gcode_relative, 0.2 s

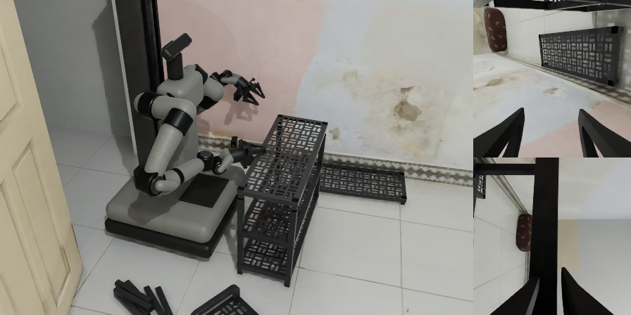R 320 42 424, 79 62 1, -1 -1 100, 17. L 190 428 433, 82 -5 -57, -57 4 -82, 49. Camera 732 -1462 1451, -27 78 -56, 94 33 0

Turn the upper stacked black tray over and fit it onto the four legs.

T1 G91 G1 X-0.1 Y0.1 Z-3.6 A-0.9 B0.1 C0.0 S0.0
T2 G91 G1 X0.0 Y0.0 Z0.0 A0.0 B0.0 C0.0 S49.1
